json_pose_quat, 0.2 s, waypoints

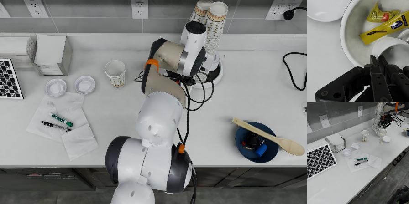R 728 -220 84, -2 -1 -100, 94 35 -2, 8. Camera 122 -73 1075, 46 -1 -89, 0 -100 1
{"arm": {"position": [0.728, -0.220, 0.084], "rotation": [0.004, -0.569, -0.823, 0.008], "gripper": 0.008}}

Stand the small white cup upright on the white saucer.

{"arm": {"position": [0.718, -0.217, 0.125], "rotation": [0.000, -0.515, -0.857, 0.000], "gripper": 0.000}}
